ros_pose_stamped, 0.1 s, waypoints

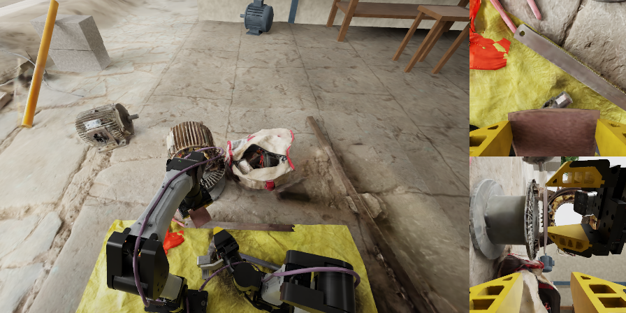R 182 82 149, 82 57 -1, 0 2 100, 36. L 257 167 158, 2 1 -100, 60 -80 1, 59. Camera -69 17 828, 66 3 -75, 7 -100 2
right_pose: {position: {x: 0.1824, y: 0.0824, z: 0.1485}, orientation: {x: 0.323, y: 0.633, z: 0.620, w: 0.333}}
right_gripper: {position: 0.0361}
left_pose: {position: {x: 0.2568, y: 0.1670, z: 0.1576}, orientation: {x: 0.948, y: 0.317, z: 0.009, w: 0.000}}
left_gripper: {position: 0.0590}

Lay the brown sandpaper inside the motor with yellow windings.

right_pose: {position: {x: 0.1829, y: 0.0816, z: 0.1490}, orientation: {x: 0.326, y: 0.633, z: 0.617, w: 0.334}}
left_pose: {position: {x: 0.2572, y: 0.1494, z: 0.1604}, orientation: {x: 0.947, y: 0.322, z: -0.003, w: -0.004}}
left_gripper: {position: 0.0527}
